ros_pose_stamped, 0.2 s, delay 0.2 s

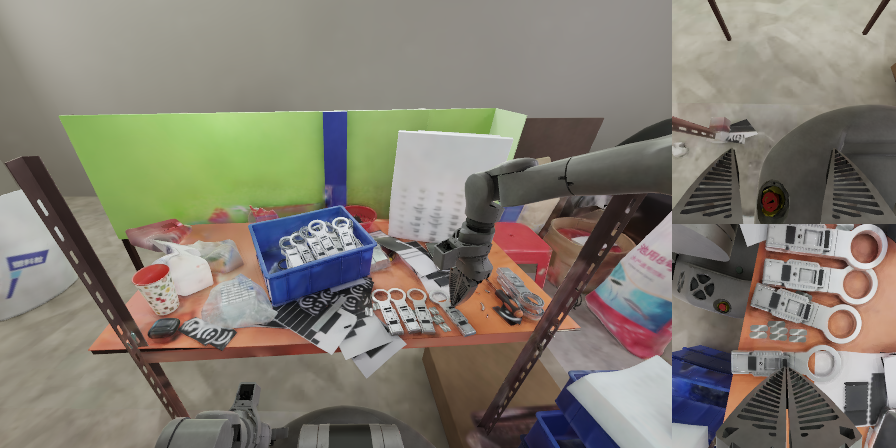R 410 -297 31, 0 0 -100, 96 29 0, 0. L 215 224 -228, 41 0 -91, 0 -100 0, 119. Base. Camera -121 24 588, 87 1 -50, 0 -100 -1
right_pose: {position: {x: 0.4102, y: -0.2968, z: 0.0314}, orientation: {x: 0.598, y: 0.802, z: -0.001, w: 0.000}}
right_gripper: {position: 0.0000}
left_pose: {position: {x: 0.2148, y: 0.2238, z: -0.2278}, orientation: {x: -0.977, y: 0.001, z: -0.212, w: 0.001}}
left_gripper: {position: 0.1188}
base: {forward: 0.0000, left: 0.0000, turn_left: 0.000}

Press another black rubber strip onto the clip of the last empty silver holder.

right_pose: {position: {x: 0.4093, y: -0.2937, z: 0.0286}, orientation: {x: 0.599, y: 0.800, z: -0.002, w: 0.001}}
left_pose: {position: {x: 0.2149, y: 0.2238, z: -0.2276}, orientation: {x: -0.977, y: 0.001, z: -0.212, w: 0.001}}
